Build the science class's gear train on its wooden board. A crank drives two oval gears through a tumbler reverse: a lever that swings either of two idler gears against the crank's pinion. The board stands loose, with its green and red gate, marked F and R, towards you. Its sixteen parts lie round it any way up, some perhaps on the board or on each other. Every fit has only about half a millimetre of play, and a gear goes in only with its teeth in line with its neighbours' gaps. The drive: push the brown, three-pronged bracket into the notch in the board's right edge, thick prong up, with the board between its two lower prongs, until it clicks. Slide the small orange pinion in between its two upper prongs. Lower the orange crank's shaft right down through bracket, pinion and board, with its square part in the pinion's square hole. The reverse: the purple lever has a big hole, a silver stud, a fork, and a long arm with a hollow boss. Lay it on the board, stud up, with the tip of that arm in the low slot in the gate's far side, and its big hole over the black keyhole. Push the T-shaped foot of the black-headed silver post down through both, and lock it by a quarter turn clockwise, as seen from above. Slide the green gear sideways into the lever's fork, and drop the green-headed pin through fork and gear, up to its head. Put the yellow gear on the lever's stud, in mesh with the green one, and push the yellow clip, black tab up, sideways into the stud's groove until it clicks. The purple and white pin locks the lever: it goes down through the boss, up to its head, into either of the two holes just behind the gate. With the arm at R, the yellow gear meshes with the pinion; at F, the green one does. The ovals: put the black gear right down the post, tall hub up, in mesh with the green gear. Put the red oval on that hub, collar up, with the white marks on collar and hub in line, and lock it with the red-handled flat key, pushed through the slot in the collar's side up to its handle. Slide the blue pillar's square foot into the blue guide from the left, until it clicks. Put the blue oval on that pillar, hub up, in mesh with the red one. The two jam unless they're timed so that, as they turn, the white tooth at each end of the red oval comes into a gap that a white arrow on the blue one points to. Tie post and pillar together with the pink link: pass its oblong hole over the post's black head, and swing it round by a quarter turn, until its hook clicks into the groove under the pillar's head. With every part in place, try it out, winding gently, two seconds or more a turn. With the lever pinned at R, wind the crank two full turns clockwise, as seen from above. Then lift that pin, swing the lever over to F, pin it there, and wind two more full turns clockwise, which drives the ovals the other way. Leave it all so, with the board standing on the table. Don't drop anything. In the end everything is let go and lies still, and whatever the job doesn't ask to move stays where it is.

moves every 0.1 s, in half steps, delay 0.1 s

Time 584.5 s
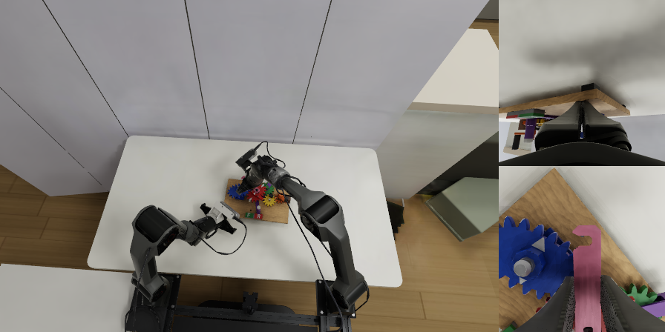C561 R500755371483597519568497573019 L481769348546566559422499562000

R497502483496456497490 L463572445472502522500
R499502484496458497490 L463570445472502522500
R499502484497458495490 L463570445472502522500
R499500484497460495490 L463570445472502522500
R501500484496462497490 L463570445472502522500
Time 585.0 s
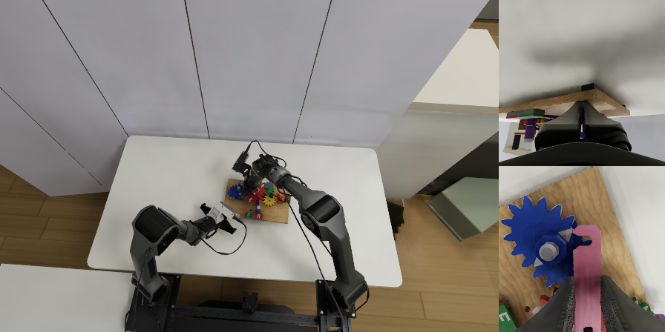C561 R499755369479597514544497590019 L481769348546566559422499562000

R502498490496476497490 L463568445472502522500
R501498494496488499490 L463568445472502522500
R503498496 L463570445472502522500
L463572445472502522500
L463570445472502522500
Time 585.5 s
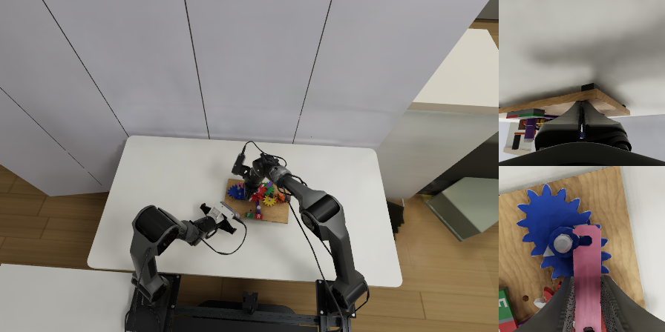C561 R499756367478597511532497595019 L481769348546566559422499562000

L463568445472502522500
L463568445472502522500
L463570445472502522500
L463572445472502522500
L463572445472502522500
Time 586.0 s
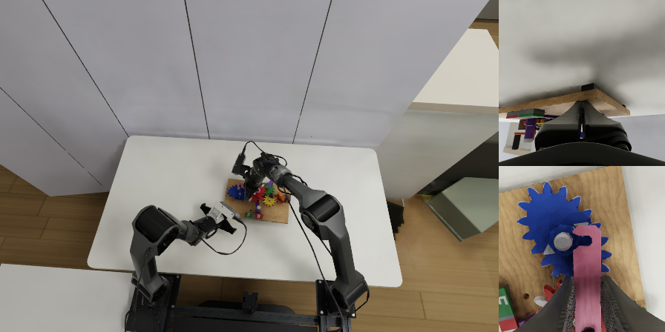C561 R499756367478597509532498595019 L481769348546566559422499562000

L463570445472502522500
L463568445472502522500
R496500497502492502490 L463568445472502522500
R493498493501486506490 L463570445472502522500
R495500493501486504490 L463570445472502522500
R497500493500488502490 L463570445472502522500
R497502493500492498490 L463570445472502522500
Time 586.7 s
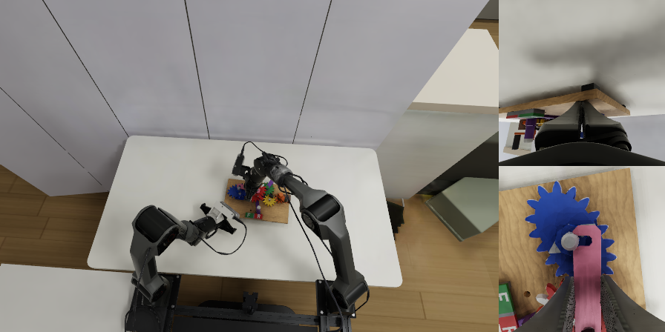C561 R499755367476597508525499597019 L481769348546566559422499562000

R499502494499494496490 L463570445472502522500
R499502496 L463570445472502522500
R498502498499496496490 L463570445472502522500
R500500498501496494490 L463570445472502522500
R502498498501496494490 L463568445472502522500
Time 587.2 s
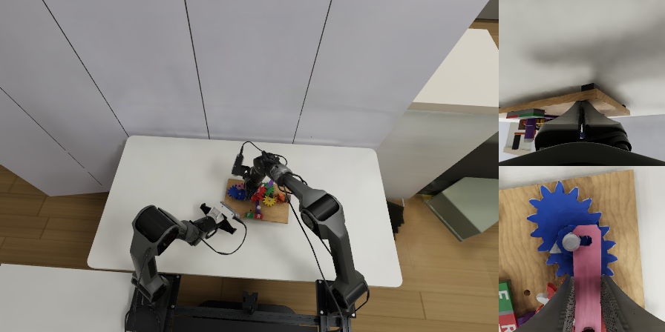C561 R499755367477597506523499597019 L481769348546566559422499562000

L463568445472502522500
R503498496500496498490 L463570445472502522500
R501498496502494500490 L463572445472502522500
R501498496502494502490 L463570445472502522500
R501500496502494502490 L463570445472502522500
